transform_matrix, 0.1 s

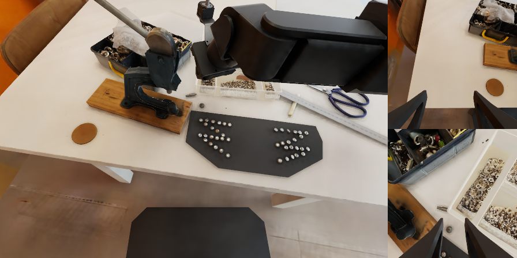R 548 -4 85, 40 29 -87, 42 -90 -11, 29. L 410 450 179, 73 -13 -67, -17 -99 1, 64. Base. Camera 218 23 383, 50 0 -87, 0 -100 0
right matrix: 0.817 0.420 0.395 0.548 0.323 -0.901 0.290 -0.004 0.478 -0.110 -0.872 0.085; gripper: 0.029
left matrix: 0.666 -0.168 0.727 0.410 -0.107 -0.986 -0.129 0.450 0.738 0.008 -0.674 0.179; gripper: 0.064
base: 0.000 0.000 0.000

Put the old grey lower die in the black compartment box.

right matrix: 0.815 0.402 0.416 0.534 0.301 -0.909 0.289 -0.010 0.495 -0.111 -0.862 0.081; gripper: 0.031
left matrix: 0.665 -0.166 0.728 0.410 -0.106 -0.986 -0.128 0.450 0.739 0.008 -0.673 0.179
